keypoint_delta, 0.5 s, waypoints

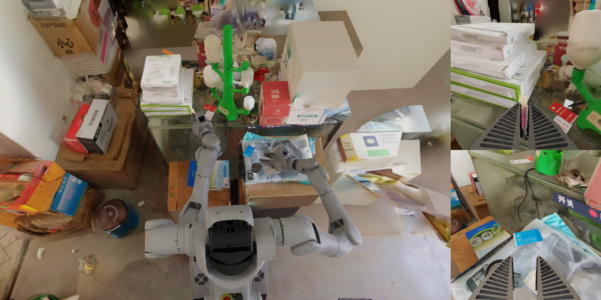R 216 1332 657, -56 67 49, 67 1 74, 38. L -173 1169 846, -33 42 84, 93 0 37, 11. Camera 1303, 0 88 47, 100 1 0

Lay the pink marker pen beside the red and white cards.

R482509540499500490480499484 L529548518505500501514500507
